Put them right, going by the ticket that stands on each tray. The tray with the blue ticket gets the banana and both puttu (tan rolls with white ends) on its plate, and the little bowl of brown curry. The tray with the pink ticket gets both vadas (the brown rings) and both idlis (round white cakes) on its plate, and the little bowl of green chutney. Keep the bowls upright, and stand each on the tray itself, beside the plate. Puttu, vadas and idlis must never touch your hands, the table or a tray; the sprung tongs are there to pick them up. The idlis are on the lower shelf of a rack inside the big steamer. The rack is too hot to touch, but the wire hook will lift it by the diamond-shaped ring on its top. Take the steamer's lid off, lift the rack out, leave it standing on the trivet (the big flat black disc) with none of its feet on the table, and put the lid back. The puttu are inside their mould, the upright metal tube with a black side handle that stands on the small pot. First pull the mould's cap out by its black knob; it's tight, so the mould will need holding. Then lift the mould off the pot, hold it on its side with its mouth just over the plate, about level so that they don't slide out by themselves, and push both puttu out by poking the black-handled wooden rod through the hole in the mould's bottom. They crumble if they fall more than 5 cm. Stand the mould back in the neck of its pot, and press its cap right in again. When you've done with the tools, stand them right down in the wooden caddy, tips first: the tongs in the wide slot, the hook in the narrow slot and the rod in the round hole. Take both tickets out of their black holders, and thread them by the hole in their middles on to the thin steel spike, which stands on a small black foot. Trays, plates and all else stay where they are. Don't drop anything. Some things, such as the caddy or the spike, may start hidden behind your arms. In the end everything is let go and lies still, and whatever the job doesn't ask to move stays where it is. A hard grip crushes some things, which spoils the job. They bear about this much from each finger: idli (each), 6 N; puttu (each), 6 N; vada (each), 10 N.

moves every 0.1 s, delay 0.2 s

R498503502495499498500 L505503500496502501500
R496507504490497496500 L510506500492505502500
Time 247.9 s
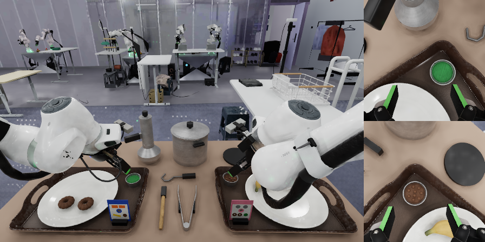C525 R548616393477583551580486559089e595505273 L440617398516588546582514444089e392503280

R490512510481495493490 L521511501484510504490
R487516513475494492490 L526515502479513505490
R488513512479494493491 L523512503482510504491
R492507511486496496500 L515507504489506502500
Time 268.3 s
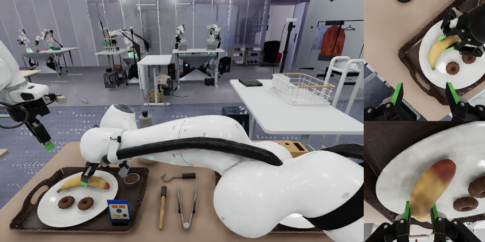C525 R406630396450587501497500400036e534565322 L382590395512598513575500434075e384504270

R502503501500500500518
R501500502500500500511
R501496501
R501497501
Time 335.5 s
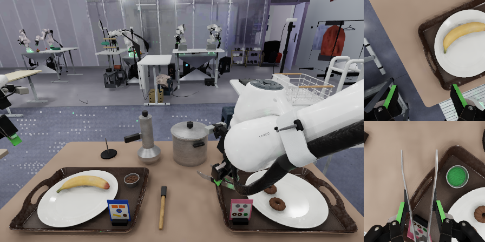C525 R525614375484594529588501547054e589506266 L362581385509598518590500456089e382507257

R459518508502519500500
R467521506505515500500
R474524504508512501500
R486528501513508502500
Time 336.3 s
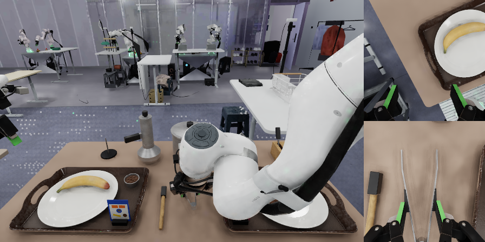C525 R504632377493587549599500515054e582508290 L362581385509598518590500456089e382507257

R500513500507501501500
R500508501503501501500
R500500503501500500516
R500501499501500500516
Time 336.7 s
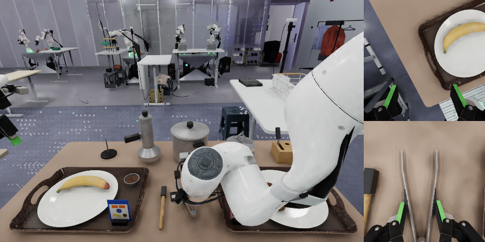C525 R504636378492582556599500514054e582509295 L362581385509598518590500456089e382507257

R501501500501500500513
hold
hold
hold
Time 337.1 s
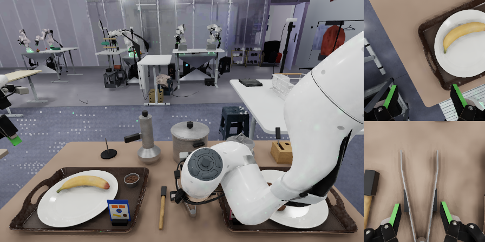C525 R504636378492582557599500514070e582509295 L362581385509598518590500456089e382507258

hold
R501496497 L507501504501502499500
R501492494 L515503508502503498500
R502481487 L533507518504507496500
R503474482 L545510525505509494500
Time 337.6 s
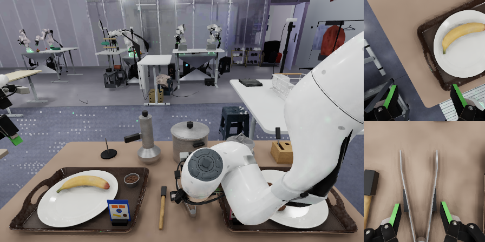C525 R504635377492582557599500514070e582508291 L365581387511598519589499454089e382506259

R498466490499496499500 L555512531506511493487
R493464501499493499500 L556513532506512493487
R483463524498488500500 L557512532507512492478
R477463537498484501500 L557512532507512492488
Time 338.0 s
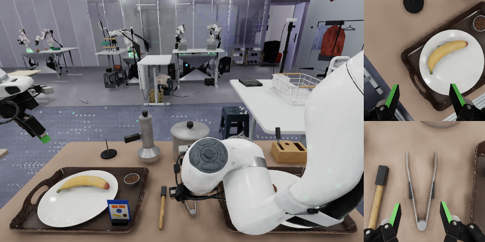C525 R502622373489582557598499519070e582506280 L386585398524594524580495440076e380505265

R472462547498482501493 L557512533508511492478
R471462548498482501493 L558512533508511492487
R469461546499482501490 L557512534509511492483
R470461546500481501495 L556511533509511492490
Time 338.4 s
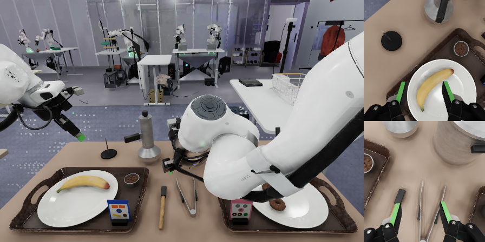C525 R492606391475582552590501543063e583507286 L411590410539588529567494426057e382504277

R470461547500481501491 L553510532509510493492
R470461548501481501495 L550510530509509494500
R469460548501482502494 L535507522507506496500
R469460547502482503500 L522504514504504497500
